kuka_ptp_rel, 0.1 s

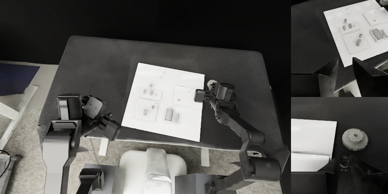R joints 0 102 50 11 2 1, 457 -257 51, 76 -3 -65, -4 -100 0, 13. L joints 5 52 63 -62 22 25, 234 206 238, 61 -32 -72, -46 -89 0, 22. Camera 19 55 854, 43 2 -90, 8 -100 2

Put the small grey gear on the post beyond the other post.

R: PTP_REL {A1 0.24, A2 0.08, A3 0.11, A4 -0.06, A5 0.08, A6 0.01}
R: GRIP(7.5)
L: GRIP(21.5)
